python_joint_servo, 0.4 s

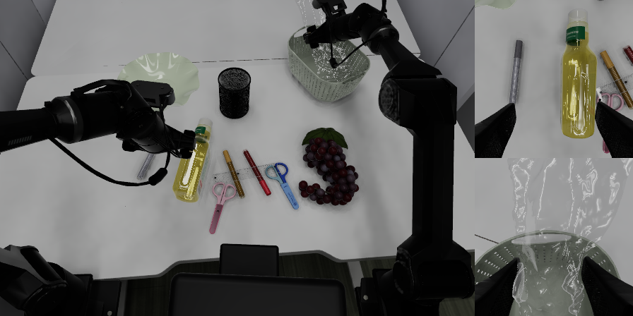R joints 3 148 -129 25 33 -40, 662 -233 117, 71 26 -65, 40 -91 7, 63. L joints -41 86 -50 17 41 -42, 268 136 136, 34 -6 -94, -16 -99 1, 84. Camera -114 -1 697, 54 -1 -84, -1 -100 1
right.servo_j([0.055, 2.585, -2.251, 0.434, 0.577, -0.705])
right.gripper.move(0.063)
left.servo_j([-0.717, 1.508, -0.878, 0.293, 0.721, -0.736])
left.gripper.move(0.084)

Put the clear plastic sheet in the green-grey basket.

right.servo_j([0.055, 2.606, -2.200, 0.473, 0.501, -0.753])
right.gripper.move(0.023)
left.servo_j([-0.768, 1.614, -0.914, 0.317, 0.678, -0.792])
